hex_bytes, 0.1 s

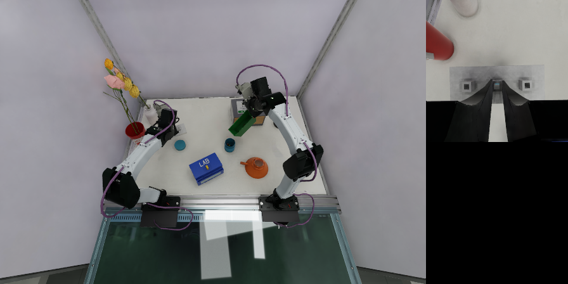R 175 704 575, -19 78 60, -79 24 -56, 3. L -257 772 522, -25 64 73, 94 -1 33, 16. Camera 962, -3 87 50, 100 3 0

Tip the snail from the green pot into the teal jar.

7CD8487C38AB819764FFF800800800800800800FFF
